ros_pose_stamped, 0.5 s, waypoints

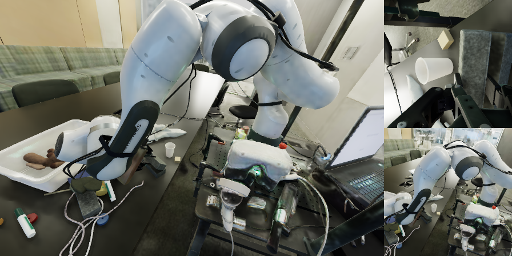R 447 141 73, -36 -69 -63, 25 58 -78, 30. Camera 193 562 563, 17 -84 -52, -95 -28 15
pose: {position: {x: 0.4469, y: 0.1413, z: 0.0727}, orientation: {x: -0.196, y: -0.881, z: 0.414, w: 0.114}}
gripper: {position: 0.0302}

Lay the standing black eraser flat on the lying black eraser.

pose: {position: {x: 0.4498, y: 0.1426, z: 0.0717}, orientation: {x: -0.206, y: -0.872, z: 0.432, w: 0.103}}
gripper: {position: 0.0000}
